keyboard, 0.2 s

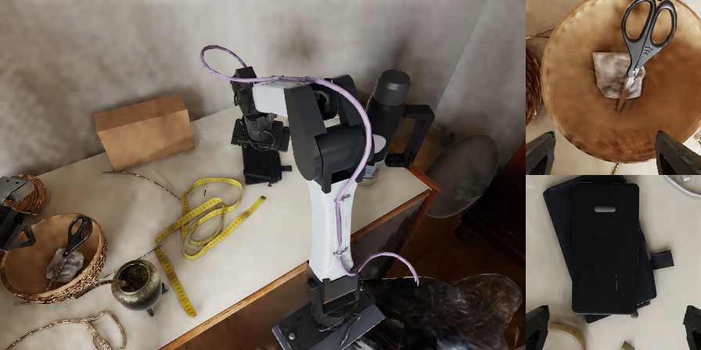R 5 594 650, 9 91 41, 98 0 -20, 89. L -472 549 339, 7 97 22, 97 -1 -23, 66. Camera 712, 0 74 67, 100 -1 0

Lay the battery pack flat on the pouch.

L> x1
